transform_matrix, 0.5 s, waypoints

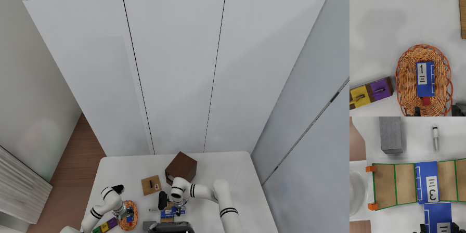R 293 -35 79, 0 0 -100, 100 -3 0, 42. L 259 271 125, 0 0 -100, 23 -97 0, 53. Camera -48 -35 1271, 69 -1 -72, -4 -100 -3
right matrix: 0.027 1.000 0.002 0.293 1.000 -0.027 0.000 -0.035 0.000 0.002 -1.000 0.079; gripper: 0.042
left matrix: 0.974 0.227 0.004 0.259 0.227 -0.974 0.000 0.271 0.004 0.001 -1.000 0.125; gripper: 0.053

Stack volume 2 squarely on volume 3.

right matrix: 0.011 1.000 -0.001 0.290 1.000 -0.011 -0.003 0.039 -0.003 -0.001 -1.000 0.078; gripper: 0.029
left gripper: 0.054
